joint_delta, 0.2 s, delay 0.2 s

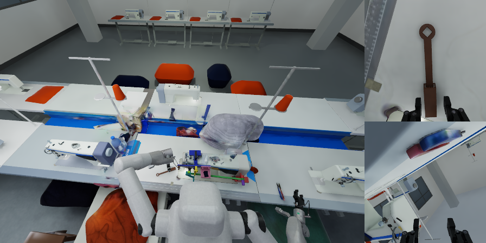R joints -55 36 42 -77 -87 8 -20, 181 -766 104, 80 -57 -21, 59 65 48, 43. L joints -110 33 136 -96 106 -53 26, 397 196 68, -2 5 -100, 95 32 -1, 34. Camera -42 72 1210, 64 0 -77, -1 -100 -1

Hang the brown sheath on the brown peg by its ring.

R481593426645294619288499 L500500500500500500500501
